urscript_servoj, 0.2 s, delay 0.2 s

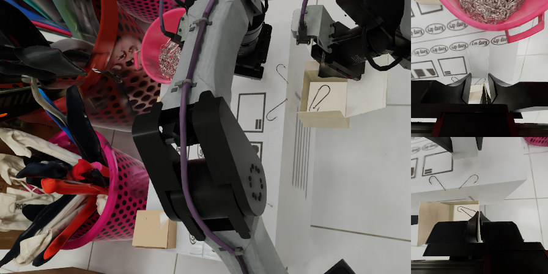R joints 10 111 22 51 -31 -13, 315 -83 -33, 58 63 -52, 67 -73 -13, 2. L joints -36 127 102 -58 -27 -72, 388 -1 44, 35 30 -89, 62 -78 -3, 42. Camera 0 5 697, 46 20 -86, -55 -70 -46
servoj([0.1696, 1.9296, 0.3772, 0.8976, -0.5451, -0.2278]) # right
rq_move(250) # right
servoj([-0.6218, 2.2246, 1.7785, -1.0085, -0.4663, -1.2577]) # left
rq_move(133) # left

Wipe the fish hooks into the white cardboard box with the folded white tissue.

servoj([0.1658, 1.9135, 0.3647, 0.9123, -0.5548, -0.2314]) # right
rq_move(254) # right
servoj([-0.6228, 2.2380, 1.7956, -1.0238, -0.4663, -1.2646]) # left
rq_move(255) # left
